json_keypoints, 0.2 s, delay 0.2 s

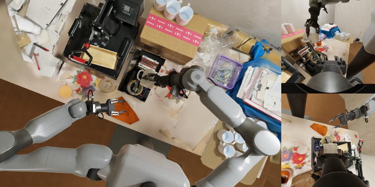R 415 152 305, -15 58 -80, 5 81 58, 77. L 237 217 255, 35 -73 -59, -90 -43 0, 50. Camera 284 145 1331, 5 2 -100, 37 -93 0
{"right": {"points": [433.1, 82.9, 400.8, 412.3, 113.2, 276.8, 417.2, 191.8, 332.7]}, "left": {"points": [195.1, 304.5, 325.1, 205.8, 201.8, 254.7, 268.7, 232.1, 254.8]}}

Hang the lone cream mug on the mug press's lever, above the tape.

{"right": {"points": [413.1, 82.9, 360.9, 392.0, 128.9, 248.6, 395.1, 174.7, 280.7]}, "left": {"points": [195.3, 304.4, 325.2, 205.7, 201.6, 254.7, 269.1, 232.0, 254.8]}}
